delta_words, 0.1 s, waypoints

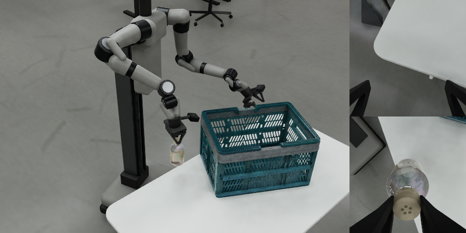R 10 1052 1354, 11 99 5, 41 0 -91, 29. L 478 1191 1851, 70 67 -23, -46 19 -86, 89. Base. Camera 1250, 0 56 83, 100 0 0

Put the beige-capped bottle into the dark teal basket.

R left 1 up 40 away 1 tipaway 0 close 29 B500500500
